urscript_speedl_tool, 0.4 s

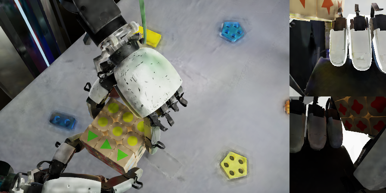R -63 610 145, 55 13 82, -83 2 55, 88, tips 39 129 71, 42 12 80, 26 76 7, 41 75 -8, 54 72 -21. L -32 575 191, -44 57 -70, 85 0 -53, 89, tips 40 -128 71, 40 -12 76, 25 -71 7, 30 -78 -18, 51 -69 -22. Camera 705, 0 92 40, 100 0 0

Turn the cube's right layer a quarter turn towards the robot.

speedl(in_tool([0.001, 0.002, -0.001, 0.00, 0.00, 0.00]), a=5) # right
rq_move(62) # right
set_thumb([0.000, 0.000, 0.000]) # right
set_index([0.000, 0.000, 0.000]) # right
set_middle([0.000, 0.000, 0.000]) # right
set_ring([0.000, 0.000, 0.000]) # right
set_little([0.000, 0.000, 0.000]) # right
speedl(in_tool([0.000, 0.001, 0.000, 0.00, 0.00, 0.00]), a=5) # left
rq_move(78) # left
set_thumb([0.000, 0.000, 0.000]) # left
set_index([0.000, 0.000, 0.000]) # left
set_middle([0.000, 0.000, 0.000]) # left
set_ring([0.000, 0.000, 0.000]) # left
set_little([0.000, 0.000, 0.000]) # left
